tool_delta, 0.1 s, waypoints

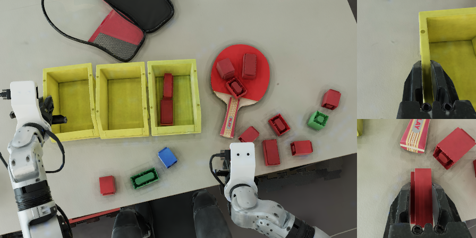R 131 814 123, -1 71 71, 100 -1 3, 23. L -314 766 257, -8 60 80, 100 0 10, 11. Camera 838, 0 96 26, 100 0 0

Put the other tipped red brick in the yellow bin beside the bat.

R514496488501499500477 L500501500500499500489
